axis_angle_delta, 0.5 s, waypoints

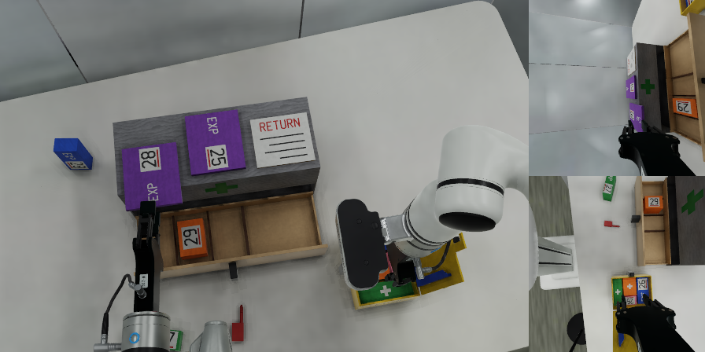R 287 -173 87, 0 2 -100, 100 -6 0, 46. L 400 140 155, 97 -15 -18, -18 2 -98, 25. Camera 164 37 900, 33 -7 -94, -22 -98 0

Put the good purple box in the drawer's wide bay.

right position: 0.0 0.0 0.0; gripper: 4.5
left position: -0.4 -1.5 -2.5; rotation: -0.09 -0.90 0.42 11.1; gripper: 2.5
